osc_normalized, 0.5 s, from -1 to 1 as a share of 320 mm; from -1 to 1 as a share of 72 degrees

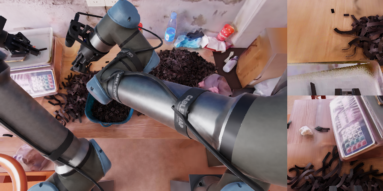R 445 256 242, 0 71 -71, 100 0 -1, 21. L 602 508 138, 6 -70 -71, -100 -9 0, 14. Camera 75 1 750, 44 -1 -90, 0 -100 1

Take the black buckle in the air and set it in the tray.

[0.000, 0.000, 0.000, 0.000, 0.000, 0.000, 0.50, 0.001, 0.000, -0.014, 0.000, 0.000, 0.000, 1.00]
